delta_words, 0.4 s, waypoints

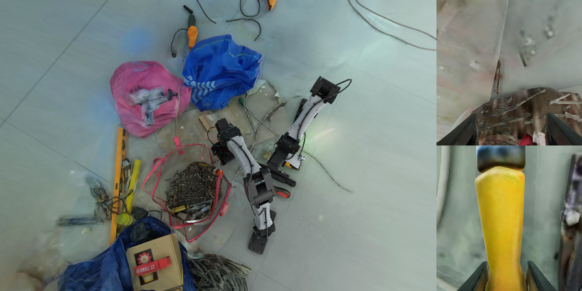R 298 1254 312, 8 100 -5, -43 -1 -90, 30. L 4 1210 305, -27 94 -18, 58 1 -81, 54. Camera 1281, 0 96 29, 100 0 0

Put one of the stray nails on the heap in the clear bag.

R right 12 down 14 away 4 tipaway 1 ccw 1 tipright 3 close 30 L right 1 down 8 near 4 tipnear 2 cw 1 close 1
